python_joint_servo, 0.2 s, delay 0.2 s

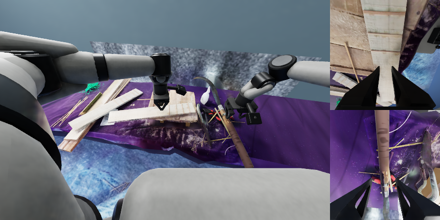R joints -61 66 -61 -99 -45 -63 -54, 430 -258 85, 1 -2 -100, -1 100 -2, 58. L joints -73 37 -73 -108 10 65 -63, 473 85 113, 0 0 -100, -100 -10 0, 29. Torso joints 369. Base. Camera 64 62 504, 70 1 -71, 0 -100 -1
right.servo_j([-1.056, 1.144, -1.056, -1.731, -0.781, -1.094, -0.950])
right.gripper.move(0.058)
left.servo_j([-1.281, 0.654, -1.270, -1.888, 0.172, 1.135, -1.102])
left.gripper.move(0.029)
torso.move(0.369)
base.move(0.000, 0.000, 0.000)

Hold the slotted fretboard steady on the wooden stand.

right.servo_j([-1.026, 1.140, -1.050, -1.737, -0.832, -1.092, -0.921])
left.servo_j([-1.264, 0.652, -1.270, -1.883, 0.166, 1.129, -1.082])
left.gripper.move(0.028)
